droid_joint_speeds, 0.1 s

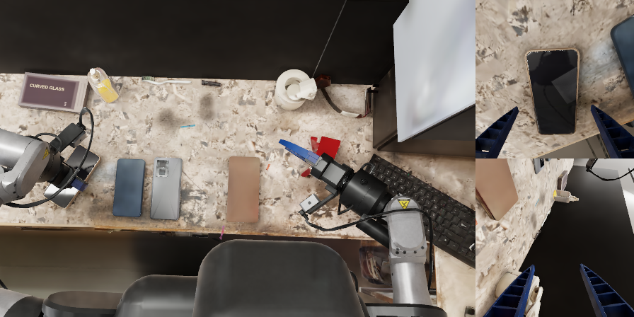R joints 7 -22 2 -96 78 -51 -104, 365 -101 144, 54 81 -24, -2 30 95, 63. L joints -16 71 -29 -89 -112 -70 -73, 298 439 47, 0 0 -100, -50 -86 0, 101. Camera 133 9 1164, 19 1 -98, 3 -100 0

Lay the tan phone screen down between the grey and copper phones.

[0.00, 0.00, 0.00, 0.00, 0.00, 0.00, 0.00, 0.37, -0.02, -0.07, -0.04, 0.09, -0.04, 0.04, 0.03, 0.00]
